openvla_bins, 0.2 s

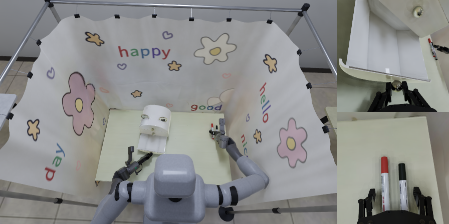R 384 156 1509, 4 -18 98, 100 6 -2, 71. L -136 318 1400, 62 -36 70, 64 -28 -71, 21. Camera 1427, 1 -49 -87

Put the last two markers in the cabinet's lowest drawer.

128 132 135 128 128 128 254 128 128 128 128 128 128 47
